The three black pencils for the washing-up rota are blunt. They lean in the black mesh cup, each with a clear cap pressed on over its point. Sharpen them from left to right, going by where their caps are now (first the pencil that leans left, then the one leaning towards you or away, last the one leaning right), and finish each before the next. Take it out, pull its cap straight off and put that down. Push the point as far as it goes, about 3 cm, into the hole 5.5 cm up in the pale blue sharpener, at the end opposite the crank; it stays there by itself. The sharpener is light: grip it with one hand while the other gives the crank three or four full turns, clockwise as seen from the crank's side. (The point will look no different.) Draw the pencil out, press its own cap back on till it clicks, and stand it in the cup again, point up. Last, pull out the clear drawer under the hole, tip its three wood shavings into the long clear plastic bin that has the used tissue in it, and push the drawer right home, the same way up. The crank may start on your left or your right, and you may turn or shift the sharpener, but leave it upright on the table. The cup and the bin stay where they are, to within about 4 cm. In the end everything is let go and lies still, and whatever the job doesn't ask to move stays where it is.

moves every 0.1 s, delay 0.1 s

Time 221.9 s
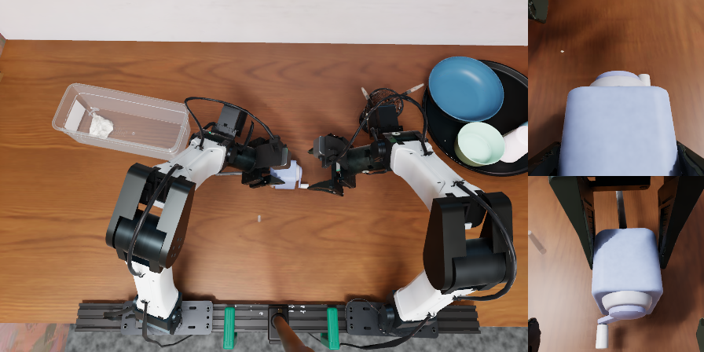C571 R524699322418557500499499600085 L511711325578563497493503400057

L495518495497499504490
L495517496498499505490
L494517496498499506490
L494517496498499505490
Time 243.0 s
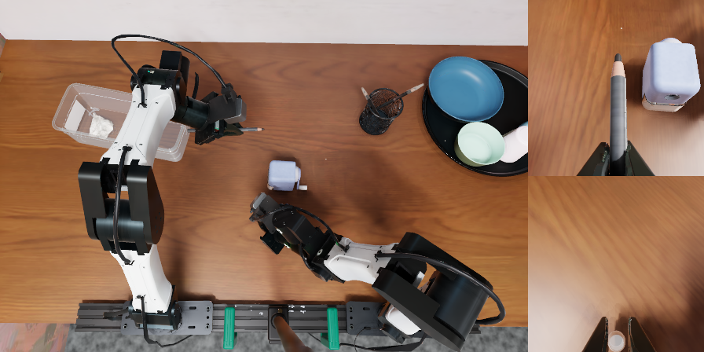C571 R495719298440567543556498583010 L486689341574567501500500400008

R496428520499507515491
R497423527496511524491
R510446525489515526491
R516466519483516526491
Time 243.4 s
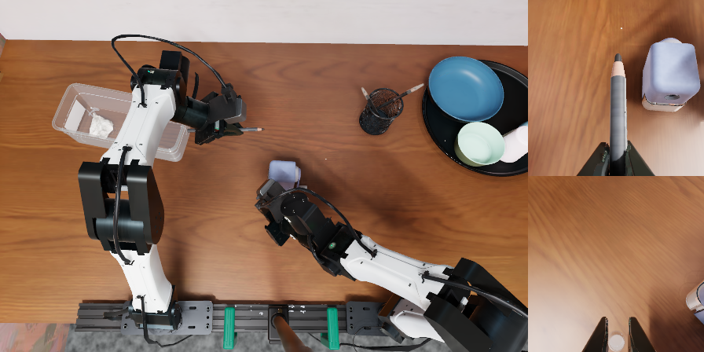C571 R497701303435560547564509576010 L486689341574567501500500400008

R517471519481516527491
R516469519481516529491
R513462521482515530491
R511456524483515531491
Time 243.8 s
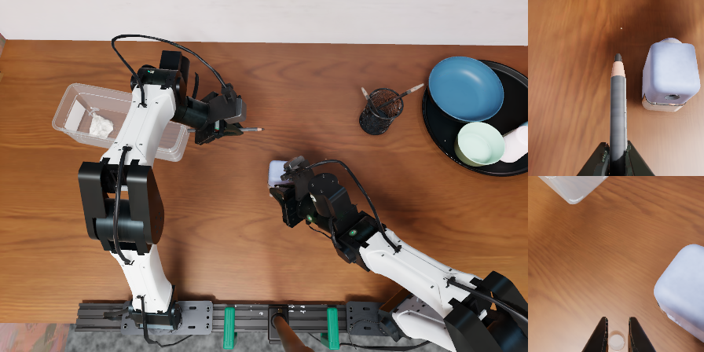C571 R505694311431552550572538558010 L486689341574567501500500400008

R509465526482516530491
R506471529481516530491
R505474530480516530491
R505478530479516529491
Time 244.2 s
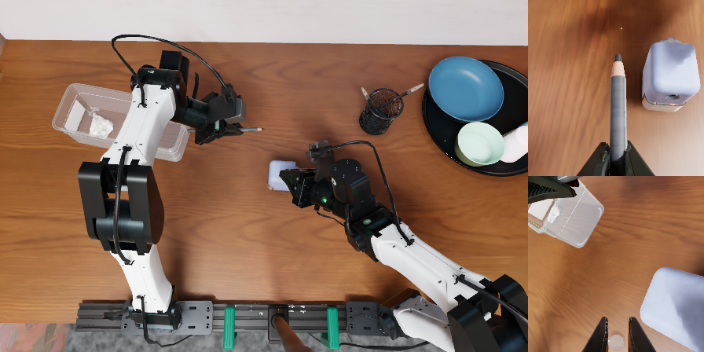C571 R509690319429544555567566535010 L486689341574567501500500400008

R504475531481517529491
R503474533482518529491
R505476535481519529491
R507478537481520529491
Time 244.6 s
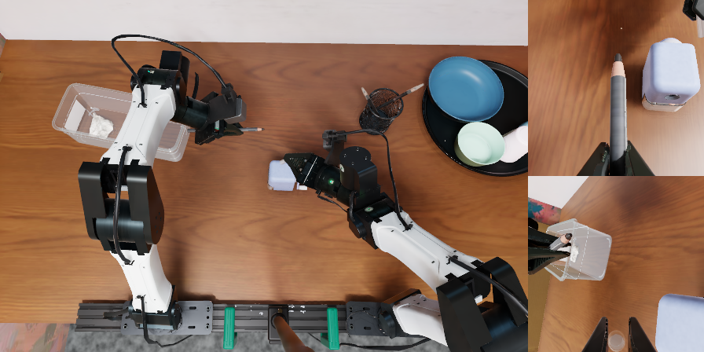C571 R511687328429536560551585509010 L486689341574567501500500400008

R508478537481520529491
R508477537482520529491
R502477535483520529491
R495478533483519528491
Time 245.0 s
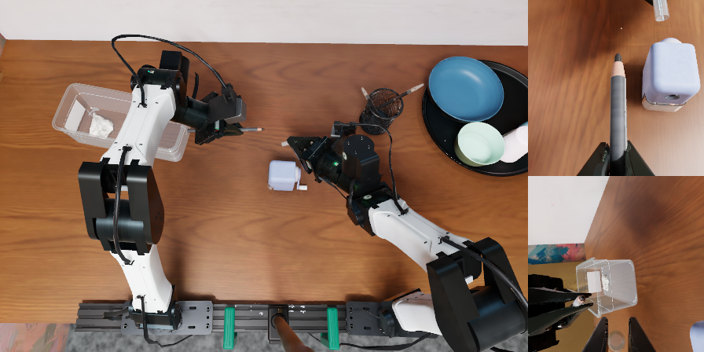C571 R513684337432531567526595483010 L486689341574567501500500400008

R485482524488514520491
R476485516493509513491
R479483511499505508491
R489481512501504506491
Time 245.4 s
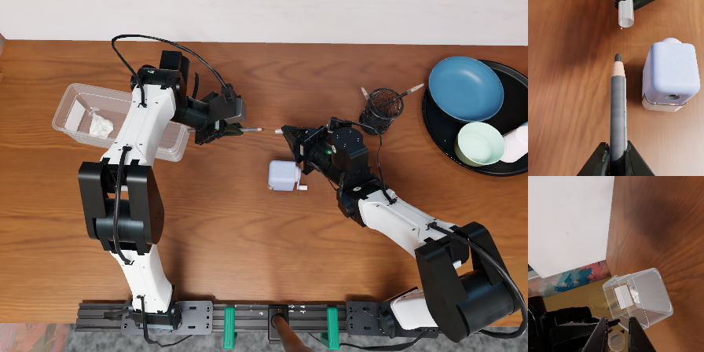C571 R507684341435530570511594469010 L486689341574567501500500400008

R499490508502504503491
R501499502501502500491
hold
R500502500
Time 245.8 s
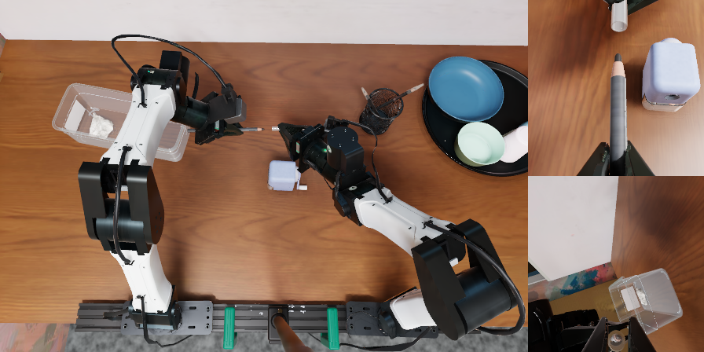C571 R507682342436529571509595469010 L486689341574567501500500400008

hold
hold
hold
hold
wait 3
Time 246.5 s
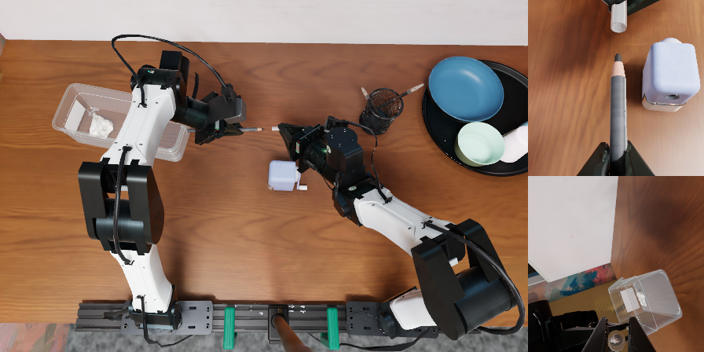C571 R508683342437529572509595469010 L486689341574567501500500400008

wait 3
L503500500
L506500500499499500493
L508500500
L506500499
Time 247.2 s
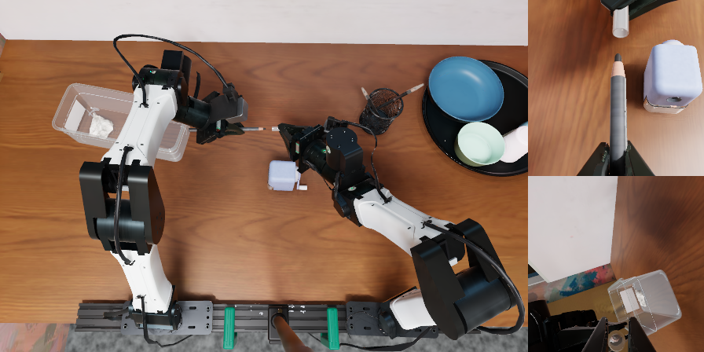C571 R508683342438530572509595469010 L487689341574567501500501400008

L506500499
L506499499
R499498500 L505500499
R498498499 L503499499
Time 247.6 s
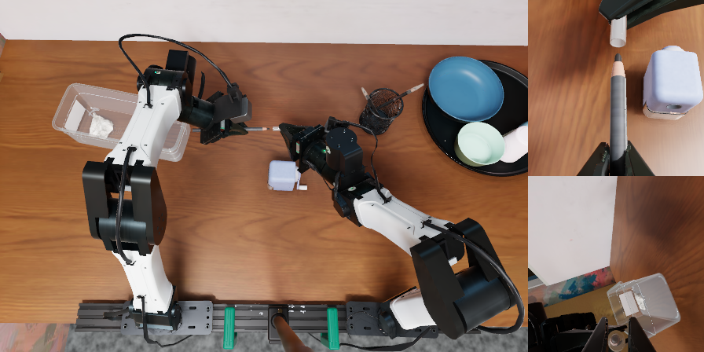C571 R508683342438530573509595469010 L489689341574567500501500400008

R498498499
R498498499 L501499499501501500493
R498498499
R498498499
R499498499
R498498499 L502499499
R498498499
R498498499
R498498499
R498498499
R499498499
R499498499
R499498499
R499498500
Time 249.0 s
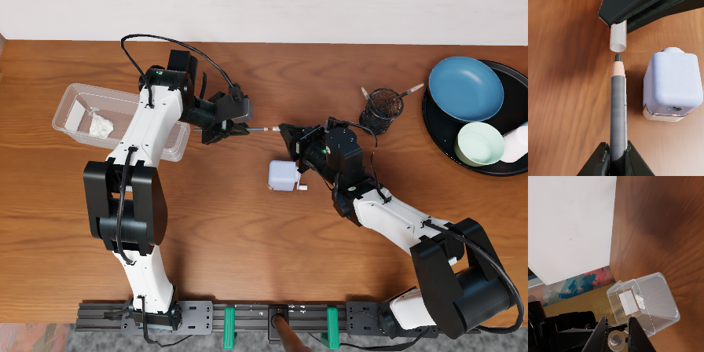C571 R508684342438530572509595469010 L489689341575567500500500400008

R500498500
R500498500
hold
R501498501
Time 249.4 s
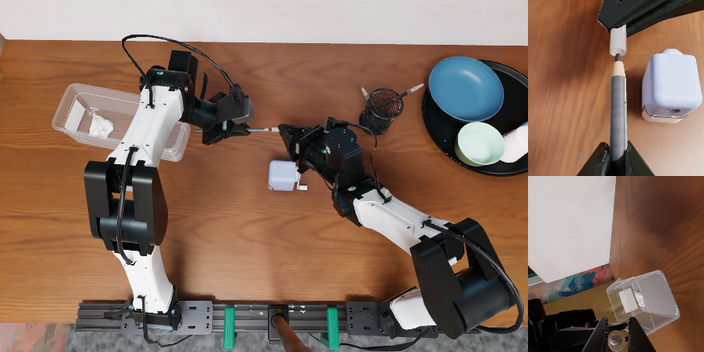C571 R508683342437530572509595469010 L490689341575566500500500400008

R501498501 L498499501
R501498502 L498499501
R501498502 L498499501
R501498502 L498499501
R501499502 L498499501
R501498502 L498500501
R501499502 L498499501
R501499502 L498499501
R502499502 L498500501
R502499502 L498500501
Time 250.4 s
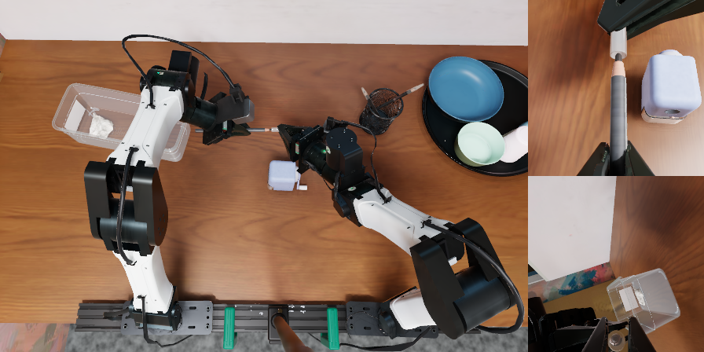C571 R507683342436529571509595469010 L490689341575566500499500400008

R502499502 L497500501
R502499502 L499500501499499501493
R502499502 L500500501
R502499502 L502500501
R503499503 L502500502
R503499503 L503500502
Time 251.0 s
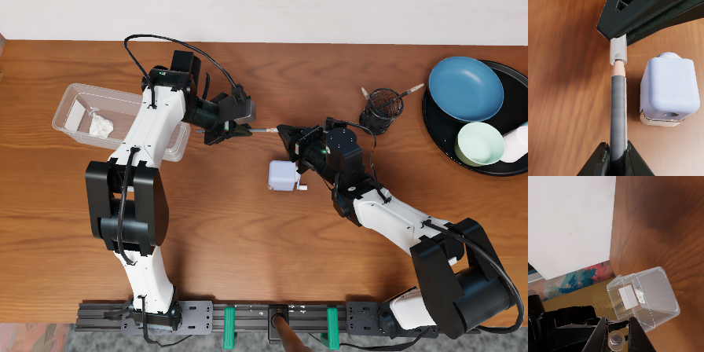C571 R507683341436529571509595469010 L491689340575566499499500400008

R503499502 L503499502
R499499502 L510499502
R495499502499502501491 L516498501
R493499501 L519498500
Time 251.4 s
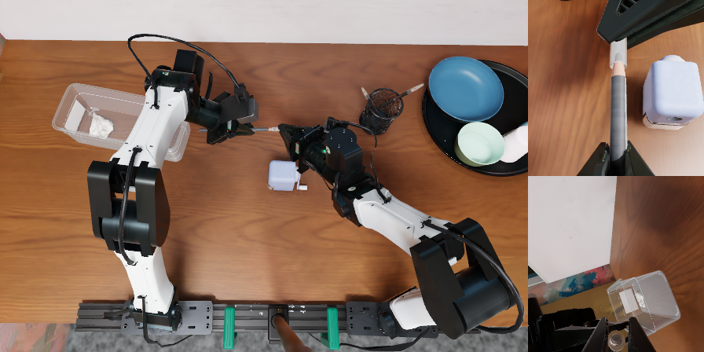C571 R508683342439530573509595469010 L493689342574567501500502400008

R488499499 L521498498497499500493
R483499497499497502491 L522498495496499499493
R479498496500495502491 L523497494495499498493
R476497494500494502491 L524496493495500497493
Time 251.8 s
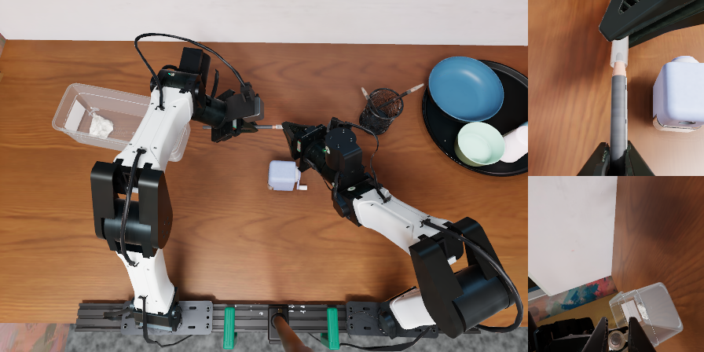C571 R510685344443531576507594467010 L494690343572569504501504400008

R472495493501493502491 L526494492495501496493
R470493492501492502491 L528493491495501495493
R468493492501491502491 L530492491495502495493
R467492491502489502491 L529491490495502494493
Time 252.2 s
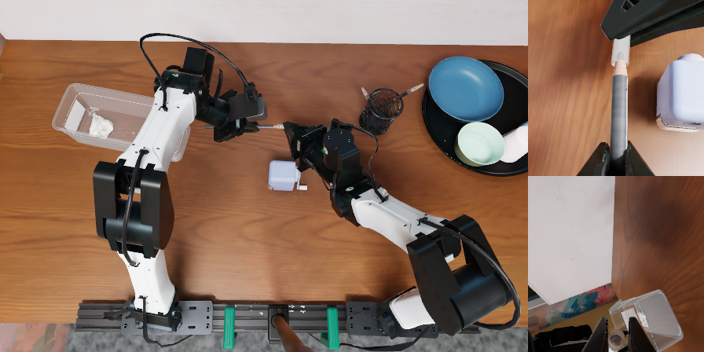C571 R511686345446532578506594466010 L495691344570571505503504400008

R466490490502488503491 L528490489495503493493
R466489489502488503491 L528489489495503492493
R466488489502487503491 L528489490496503492493
R466488489503487502491 L528489490497505492493
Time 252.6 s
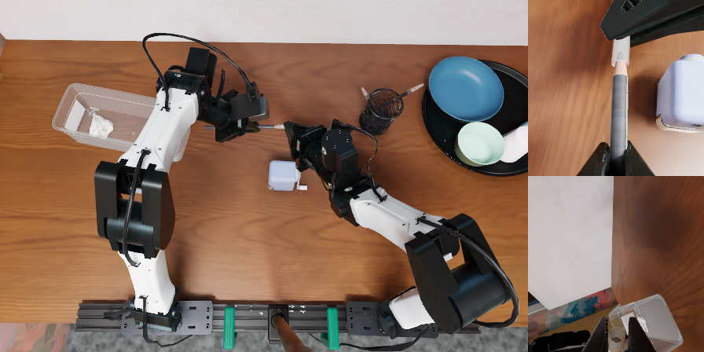C571 R511686345448532579506594466010 L495692344569572505505502400008

R465488489503486502491 L527489489498506492493
R465488488503485502491 L527489489498506492493
R465488488503485502491 L527489489498506492493
R465488488503485502491 L527489489498506492493
R465488488503485502491 L527489489498506492493
R465488488503485502491 L527489489498506492493
R465488488503485502491 L527489489498506492493
R465488488503485502491 L527489489498506492493
R465488488503485502491 L527489489498506492493
R465488488503485502491 L525489493503503492493
R465488488503485502491 L523489498509501492493
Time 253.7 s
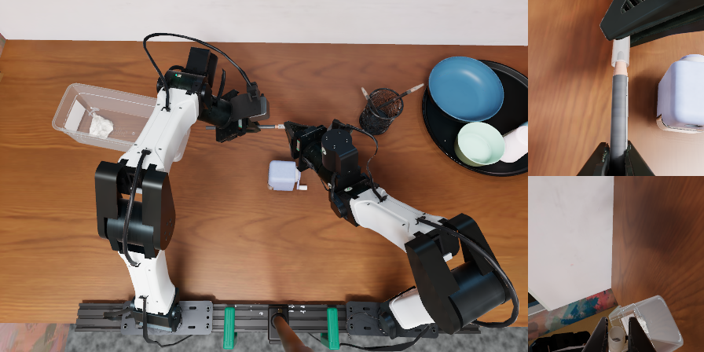C571 R512687345449533580506594466010 L495692344569572506504505400008

R464488488503485502491 L522485492506504490493
R462488486503484502491 L521481486501507488493
R463489485502484503491 L524486481486509490493
R463489486502484503491 L526490477475510493493
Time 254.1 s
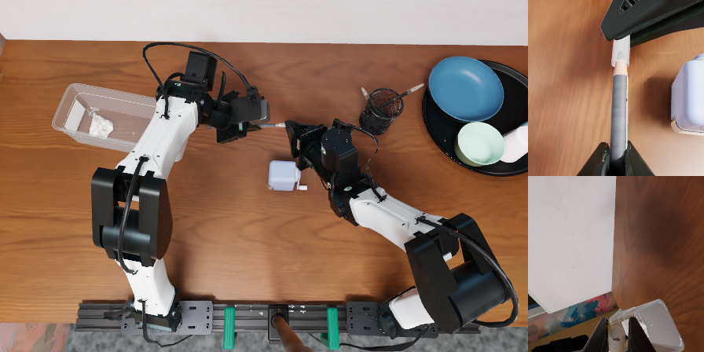C571 R510686345448532579507594467010 L494691344568572510505509401008

R468490488502486502491 L530492487480508494493
R473490491502488502491 L535496496491506493493
R472490491502488502491 L537493499501503490493
R471490490502487502491 L539489501506501487493
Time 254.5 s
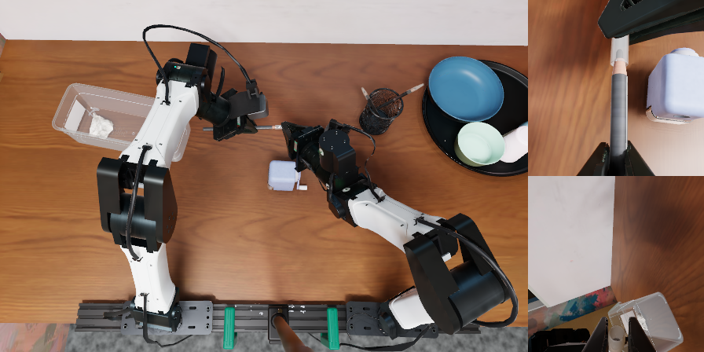C571 R510686345448532579507594467010 L494691344566575501504498400008

R462490488502486502491 L539489493503503487493
R456490487502485503491 L529487486497503491493
R455489486501484504491 L525486486495504491493
R457489486501484504491 L526485486496504490493
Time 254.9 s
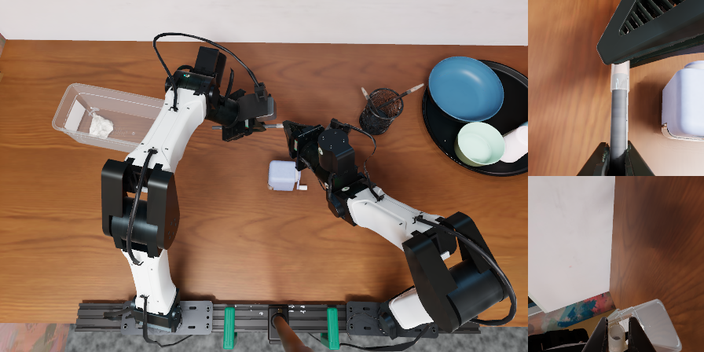C571 R510687346450533580508594467010 L498693345567574506503505400008

R458488486502484504491 L527485486495504490493
R458487486502484504491 L528485485495504489493
R459487486502484504491 L528484486495505489493
R459487486502484504491 L528484485495505489493
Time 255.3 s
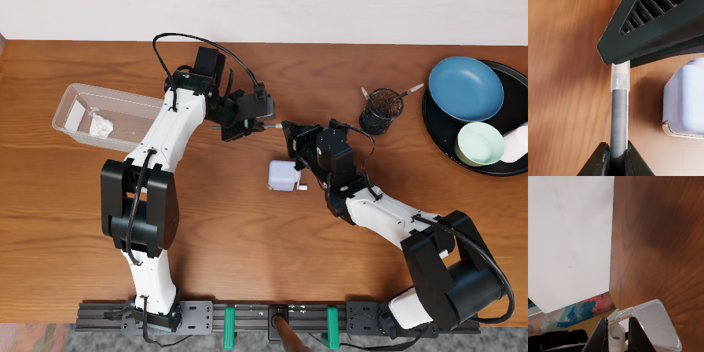C571 R510687346450533580508594467010 L498693345567574506504505400008

R459487486502484504491 L528484486496505489493
R459487485502484504491 L528484486495505489493
R459487485502484504491 L528484485495505489493
R459487485502484504491 L528484486496505489493
R481493493502484505491 L513486495496504488493
R502499500502484505491 L498489505497504487493
R501500499501484505491 L500489505497504487537
R499502496499488503491 L503491506499505488537
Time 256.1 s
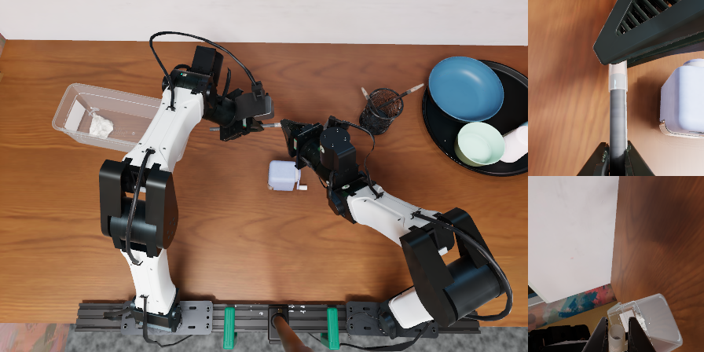C571 R510685347442528576508595471010 L498690345570571504503502400020

R497506494497492502491 L502497505500503491523
R499506497498495501491 L498501506499501494500
R502506499 L496503506498500496500
R504506500 L496504506498500497500
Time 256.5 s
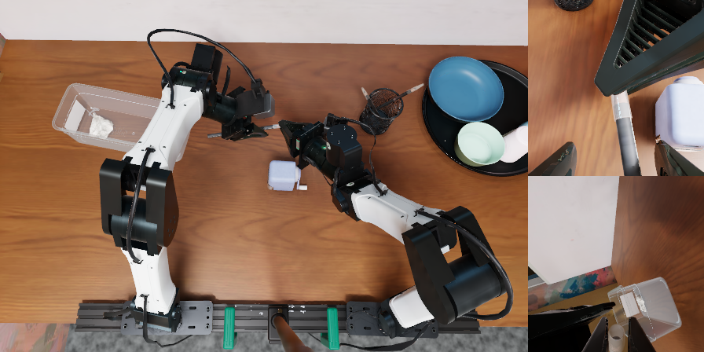C571 R508685345436528572509595471010 L500689344574567502500503400043

R504505501 L495504507498500497500
R505505502 L495504507498500497500
R505505502 L488480505500499497500
R505505502 L480456504503499497500
